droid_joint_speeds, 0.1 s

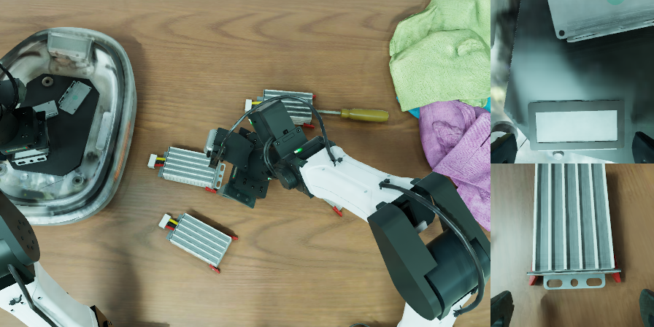R joints 35 111 61 -11 -25 -35, 319 52 39, 14 61 -78, 97 -24 -1, 83. L joints 24 113 94 -71 1 15, 337 408 106, -1 -1 -100, 19 -98 1, 75. Camera 30 27 906, 33 -1 -94, 0 -100 1

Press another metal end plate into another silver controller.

[0.00, 0.00, 0.00, 0.00, 0.00, 0.00, 0.07, 0.00, 0.00, -0.02, 0.00, 0.00, 0.00, 0.16]
